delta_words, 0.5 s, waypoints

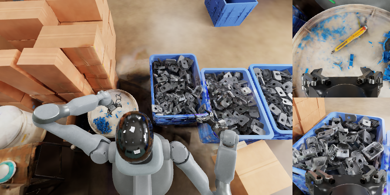R 423 1023 348, -29 58 76, 93 -1 36, 97. L -266 1157 403, 11 99 4, -78 11 -62, 97. Camera 1570, 0 91 42, 100 0 0

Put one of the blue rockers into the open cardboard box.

L left 19 down 9 near 28 tipnear 2 cw 7 tipleft 6
